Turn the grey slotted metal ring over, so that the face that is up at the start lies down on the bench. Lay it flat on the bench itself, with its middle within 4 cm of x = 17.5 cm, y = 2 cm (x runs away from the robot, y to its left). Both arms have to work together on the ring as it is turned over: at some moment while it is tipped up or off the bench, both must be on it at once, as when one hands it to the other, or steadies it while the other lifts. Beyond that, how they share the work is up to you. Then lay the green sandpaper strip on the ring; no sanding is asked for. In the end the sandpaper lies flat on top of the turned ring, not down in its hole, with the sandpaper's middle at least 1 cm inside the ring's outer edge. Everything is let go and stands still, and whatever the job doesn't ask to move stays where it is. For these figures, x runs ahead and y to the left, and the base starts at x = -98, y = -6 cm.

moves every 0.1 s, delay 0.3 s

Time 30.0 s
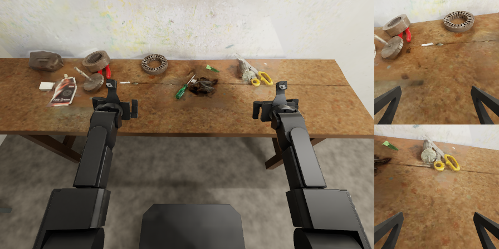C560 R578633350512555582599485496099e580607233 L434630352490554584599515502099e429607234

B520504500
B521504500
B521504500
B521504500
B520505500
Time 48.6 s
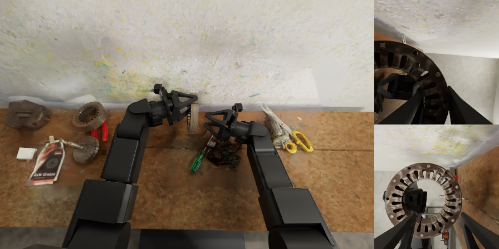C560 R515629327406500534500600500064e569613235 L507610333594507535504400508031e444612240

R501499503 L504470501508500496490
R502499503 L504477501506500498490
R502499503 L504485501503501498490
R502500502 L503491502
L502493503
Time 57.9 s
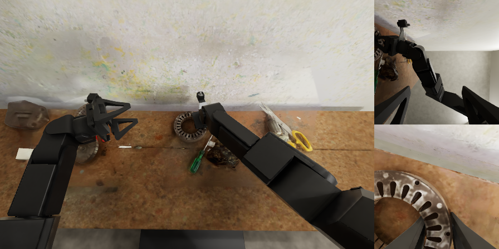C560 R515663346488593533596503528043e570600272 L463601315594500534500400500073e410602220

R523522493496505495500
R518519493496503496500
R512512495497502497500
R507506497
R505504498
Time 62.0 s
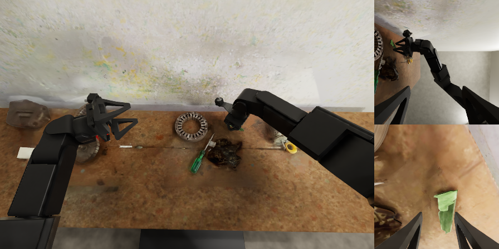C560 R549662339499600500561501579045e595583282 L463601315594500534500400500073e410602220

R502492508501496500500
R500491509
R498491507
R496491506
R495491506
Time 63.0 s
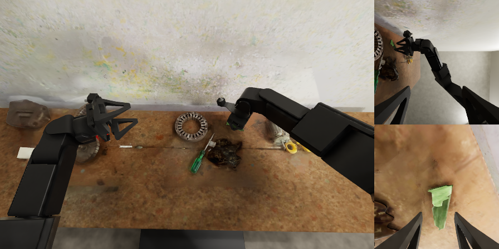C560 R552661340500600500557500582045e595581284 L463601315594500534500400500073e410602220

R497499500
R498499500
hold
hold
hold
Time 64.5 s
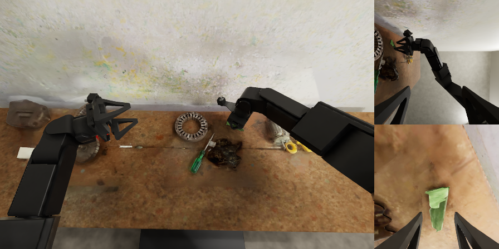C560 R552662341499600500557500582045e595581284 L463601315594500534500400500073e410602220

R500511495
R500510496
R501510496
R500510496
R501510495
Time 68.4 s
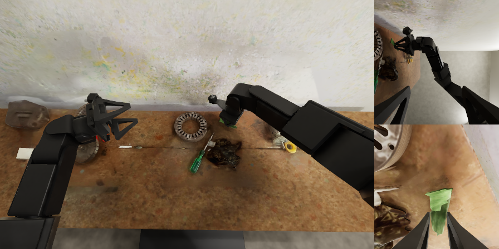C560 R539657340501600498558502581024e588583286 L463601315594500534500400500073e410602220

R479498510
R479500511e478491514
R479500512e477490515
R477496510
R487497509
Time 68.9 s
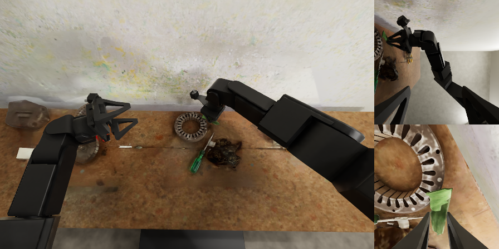C560 R523657344499600498558502581024e576583291 L463601315594500534500400500073e410602220

R494500508
R497500509
R495498509
R493497509
R495497509
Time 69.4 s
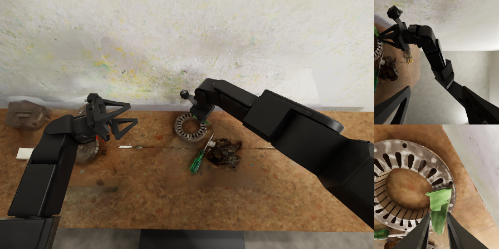C560 R515658345499600497558503581024e567581295 L463601315594500534500400500073e410602220

R497498508
R498497508
R500498508
R501499507
R502499506
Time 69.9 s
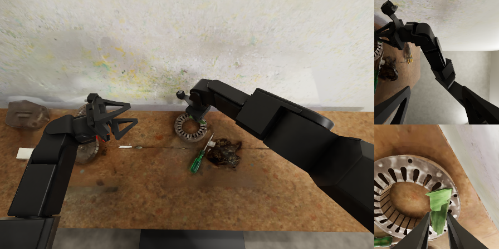C560 R511659346499600497558503581024e563580296 L463601315594500534500400500073e410602220

R504499505
R504498504
R504499504
R504499504
R504499504
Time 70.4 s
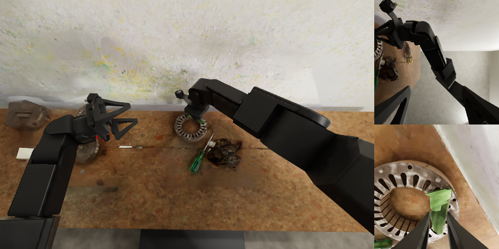C560 R510659347498600498558503581024e562580296 L463601315594500534500400500073e410602220

R504499504
R504498503
R504498503
R502498502
R500498502
R500498501
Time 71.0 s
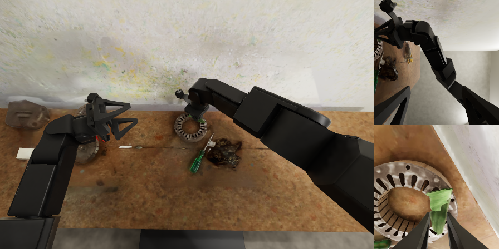C560 R510659347499600499558501582024e562580297 L463601315594500534500400500073e410602220

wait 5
R501500500
R502502499
R504502498
R505503497
R504503497500499500519
R501503496500499500519
R499503496500500500514
R499503495
R499504495
R499504495
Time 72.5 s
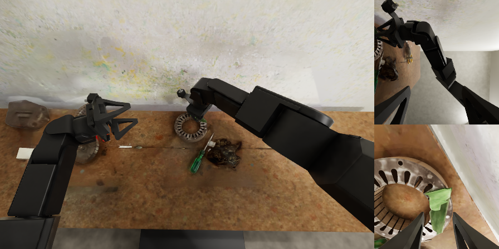C560 R512659348500600500558500582041e563579297 L463601315594500534500400500073e410602220

R500503497
R500500497
R500497497
R500490497
R500484497
R508478493
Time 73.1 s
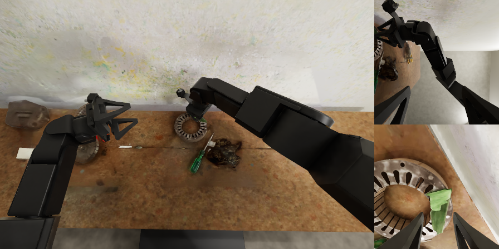C560 R512658348500600501557500582042e565579296 L463601315594500534500400500073e410602220

R515474490
R531471484
R540469480e557494486
R541469479e558487486
R542469482
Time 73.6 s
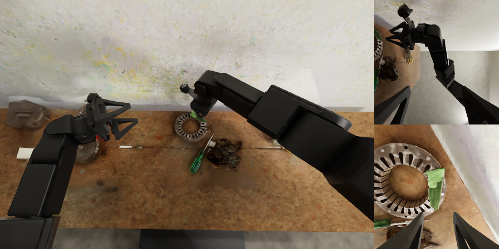C560 R518648346502600500557499582042e574579295 L463601315594500534500400500073e410602220

R523474487501498502500
R511481492501498502500
R502492495e510488503
R497497496e504490505
R502498500
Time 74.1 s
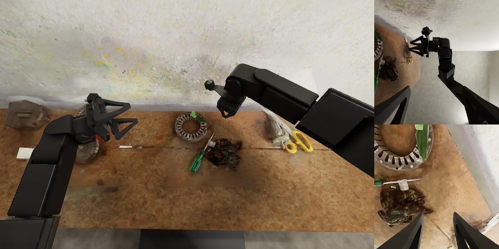C560 R539635338502600501558498582042e597575288 L463601315594500534500400500073e410602220

R500493507
R499493507
R499493506
R499495504
R499497502
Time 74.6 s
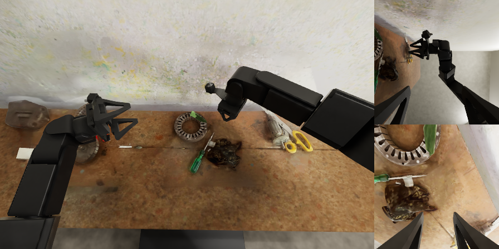C560 R538636335501600498557501582042e599573288 L463601315594500534500400500073e410602220

R499498501
R499498501
hold
hold
hold
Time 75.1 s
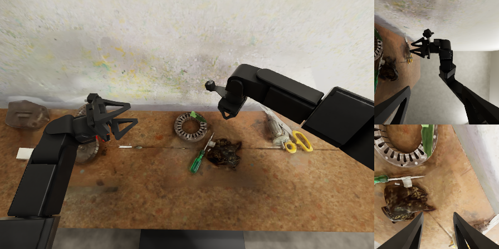C560 R538635336501600499557500582042e599573289 L463601315594500534500400500073e410602220

hold
hold
hold
hold
hold
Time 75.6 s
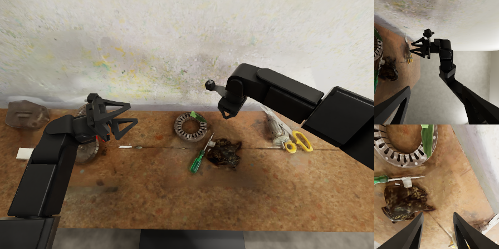C560 R538635337500600499557500582042e599573289 L463601315594500534500400500073e410602220

hold
hold
hold
hold
hold
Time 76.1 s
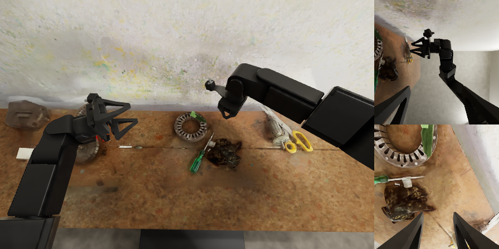C560 R538635337500600500557500582042e599573289 L463601315594500534500400500073e410602220

done
